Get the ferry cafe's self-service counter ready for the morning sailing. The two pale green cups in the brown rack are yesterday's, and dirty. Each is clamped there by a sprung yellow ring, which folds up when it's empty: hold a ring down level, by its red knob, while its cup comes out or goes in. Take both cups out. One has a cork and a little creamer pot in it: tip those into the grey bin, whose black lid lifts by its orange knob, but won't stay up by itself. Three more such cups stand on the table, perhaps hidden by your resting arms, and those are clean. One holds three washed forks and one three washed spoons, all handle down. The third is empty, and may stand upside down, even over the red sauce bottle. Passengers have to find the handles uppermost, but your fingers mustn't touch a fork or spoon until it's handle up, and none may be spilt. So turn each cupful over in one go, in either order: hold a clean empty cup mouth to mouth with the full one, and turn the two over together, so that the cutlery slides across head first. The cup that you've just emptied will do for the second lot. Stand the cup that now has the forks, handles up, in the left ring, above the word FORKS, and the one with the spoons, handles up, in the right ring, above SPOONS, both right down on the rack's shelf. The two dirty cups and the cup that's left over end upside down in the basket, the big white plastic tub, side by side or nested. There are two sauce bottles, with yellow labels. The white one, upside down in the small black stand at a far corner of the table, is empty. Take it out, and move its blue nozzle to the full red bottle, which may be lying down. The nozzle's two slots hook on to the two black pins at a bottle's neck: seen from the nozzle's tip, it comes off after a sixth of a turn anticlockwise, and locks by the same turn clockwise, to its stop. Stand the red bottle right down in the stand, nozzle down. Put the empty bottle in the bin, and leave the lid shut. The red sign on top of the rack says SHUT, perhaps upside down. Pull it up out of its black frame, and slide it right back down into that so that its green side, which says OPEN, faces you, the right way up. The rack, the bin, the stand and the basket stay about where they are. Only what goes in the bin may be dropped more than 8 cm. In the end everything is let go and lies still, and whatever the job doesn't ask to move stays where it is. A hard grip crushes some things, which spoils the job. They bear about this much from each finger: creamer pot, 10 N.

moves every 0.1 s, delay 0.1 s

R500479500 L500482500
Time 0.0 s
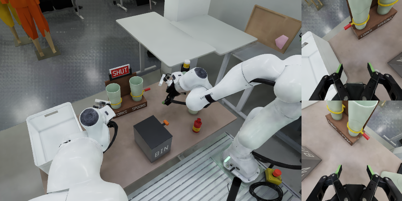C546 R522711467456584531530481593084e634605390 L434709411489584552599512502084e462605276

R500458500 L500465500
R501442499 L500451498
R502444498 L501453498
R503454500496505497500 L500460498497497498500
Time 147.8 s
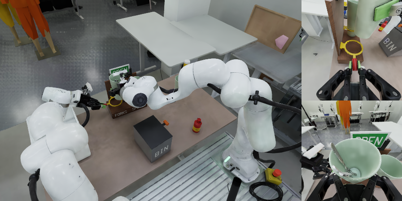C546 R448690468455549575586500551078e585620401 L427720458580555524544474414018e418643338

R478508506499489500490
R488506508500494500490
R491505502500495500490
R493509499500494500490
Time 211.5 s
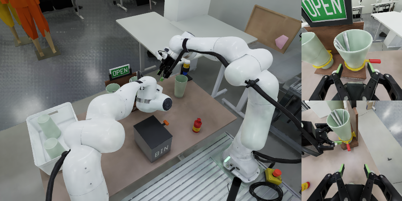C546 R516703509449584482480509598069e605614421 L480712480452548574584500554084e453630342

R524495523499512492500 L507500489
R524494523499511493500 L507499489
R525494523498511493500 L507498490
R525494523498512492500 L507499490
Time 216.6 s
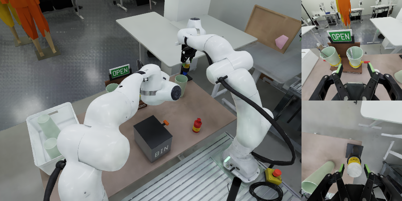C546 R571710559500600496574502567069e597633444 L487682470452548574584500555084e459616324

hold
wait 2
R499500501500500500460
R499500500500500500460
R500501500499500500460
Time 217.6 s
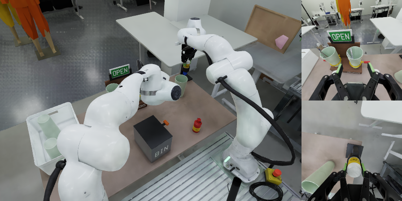C546 R571710559500600495574503567047e597633445 L487682470452548574584500555084e459616324

R500500500500500500460
hold
hold
hold
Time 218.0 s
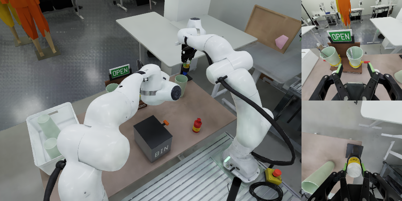C546 R571710559500600496574503567047e597633445 L487682470452548574584500555084e459616324

hold
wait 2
R500488500
R500476500
R500458499
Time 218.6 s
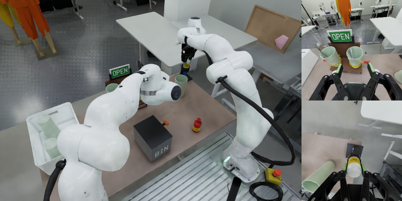C546 R571707560500600496574503567047e597633445 L487682470452548574584500555084e459616324

R500449499
R500444499
R501444500
R501469501
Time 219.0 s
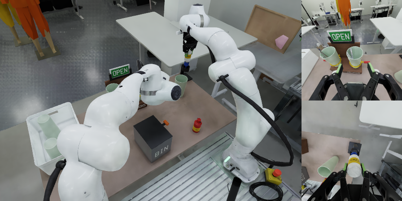C546 R571685559499600496574503567047e600633446 L487682470452548574584500555084e459616324

R499493501
R499507501
R498501500
R500497499
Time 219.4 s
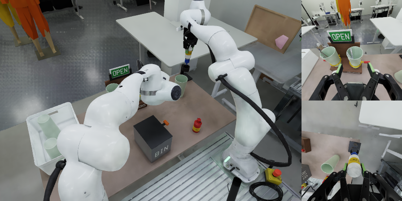C546 R570681560500600495574503567047e601635449 L487682470452548574584500555084e459616324

hold
hold
hold
hold
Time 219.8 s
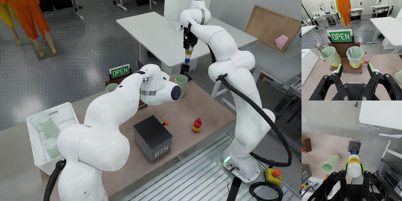C546 R570681559500600495574503567047e601635449 L487682470452548574584500555084e459616324

hold
hold
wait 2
R494497487496499505490 L501494495499503500477
R487494475492498509490 L502488489499505500477
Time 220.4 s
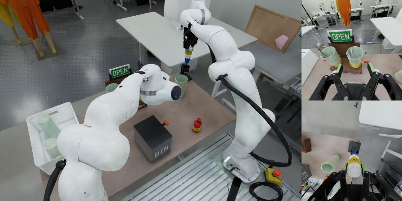C546 R570681558498600494574506567047e602634448 L487682470453548574585500553081e460615322

R485491468489498511490 L502482483498506499479
R485492471490498511490 L502482481498506499488
R485495472490499511490 L503484483498507499500
R485494471490499511490 L502485483499508499500
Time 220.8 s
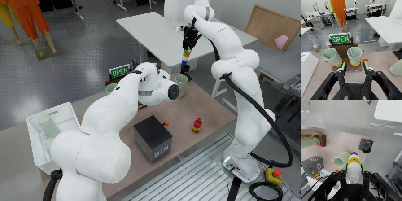C546 R563678545482596479570528566047e604630446 L489674464461550578589500545060e462611312

R485492469490498511490 L503486483499508499500
R486493470490498511490 L503485482499508499500
R486494470490498511490 L503486483499508499500
R486493471490498511490 L502485483499508499500
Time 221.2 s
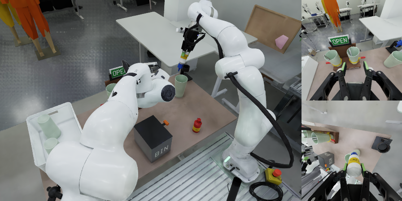C546 R558675534470589466563545563047e606626442 L491668458470551581594500535060e466608302

R486492471490498510490 L502486483499508499500
R486492470490498510490 L503486483499508499500
R486492470490499511490 L503487483500508499500
R486493471490499511490 L503488484500508499500
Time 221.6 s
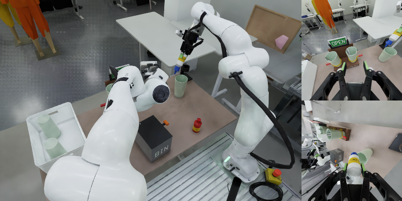C546 R551672519457576451552565556047e609622439 L492661451482552584598500521060e471606291

R487492471490498511490 L503488484500508499500
R486492470490498511490 L503488484500508499500
R487492470490499511490 L503488484501508499500
R487492470490499511490 L503489484501508499500
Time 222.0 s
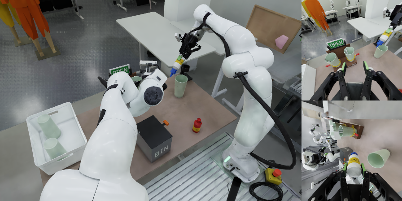C546 R546669508449563441541578547047e611619435 L494657446491551585599500511060e472606284

R487492470490498511490 L503489484500508499500
R486492471491498511490 L503489485500508499500
R487491471491498510490 L503489485501508499500
R487490470490498510490 L502490485501508499500
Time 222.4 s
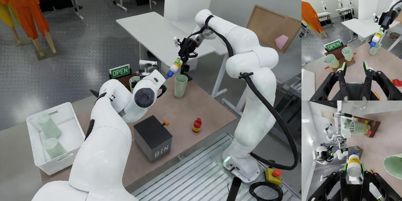C546 R540666495443545432527589536047e613616431 L496653441502551586600500498060e468606278

R488491471490498511490 L502491485501508499500
R488493472490499511490 L503490485501508499500
R488492471491499511490 L503491485501508499500
R487490470491499511490 L503491485501508498500
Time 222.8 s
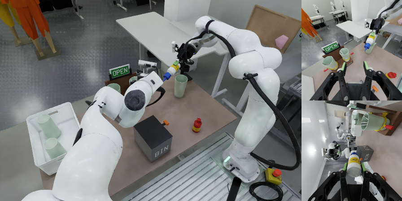C546 R535663483440526425512597523047e615614428 L497649435512549586599500486060e460606274

R488491470490498510490 L502491485502508498500
R489491471490498510490 L502491485502509499500
R488491472491499510490 L503492485501509499500
R488490472491499511490 L503492485501509498500
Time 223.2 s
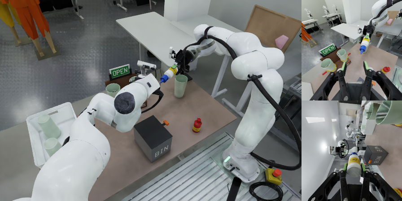C546 R529659468440504420496600507047e615613424 L499646429524547585596500473060e449607270

R489491471490499511490 L503492485501508498500
R489492472490498510490 L502493485501508498500
R489492472490498510490 L503493486501509499500
R489489471491499510490 L503493486501509499500
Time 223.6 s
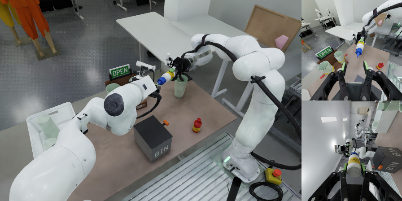C546 R525657457443486419483598494047e615612422 L501643424533546583593500463060e439610268

R490491474491499510490 L503494487501508498500
R492492479493499508490 L502495489501507498500
R493494485494499507490 L501497492501506498500
R496496494497500504490 L500499495500503499500
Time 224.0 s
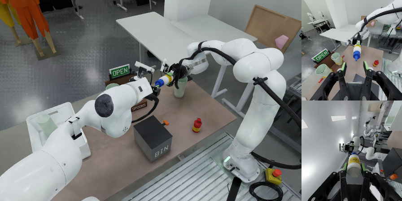C546 R521654445448468421471594482047e614611420 L502640419543543579588501452060e428614267

R497496495497500503490 L501499496500502499500
R497495495497500503490 L501498495500502499500
R496496492496500504490 L501497495500503498500
R497497493497500504490 L499499495500503498500
